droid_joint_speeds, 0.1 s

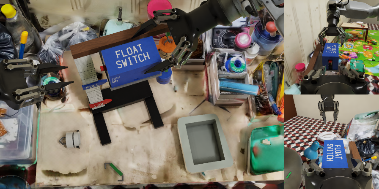R joints 9 47 -31 76 39 -12 -84, 485 -44 435, -23 84 -50, 96 27 1, 84. L joints 40 -13 -10 -118 -61 25 41, 428 107 466, 32 -85 -42, -94 -35 0, 33. Camera 121 -30 1148, 36 -2 -93, -4 -100 0

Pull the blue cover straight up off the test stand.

[-0.02, 0.02, -0.02, 0.04, -0.02, -0.02, 0.06, 0.13, 0.00, 0.00, 0.00, 0.00, 0.00, 0.00, 0.00, 0.68]
